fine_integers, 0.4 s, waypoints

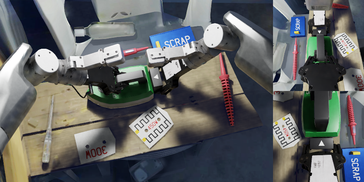R 491 -77 83, -1 62 -78, 100 0 0, 56. L 491 24 151, 0 -73 -68, -100 0 1, 22. Camera 124 68 1119, 32 -7 -95, -22 -97 0
49122,-7681,8262,-18289,-18351,-6349,5582,49096,2388,15084,17377,-17324,7488,2193

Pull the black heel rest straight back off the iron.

49120,-8411,8302,-18451,-18545,-6158,1464,48999,2493,14912,17440,-17332,7371,0
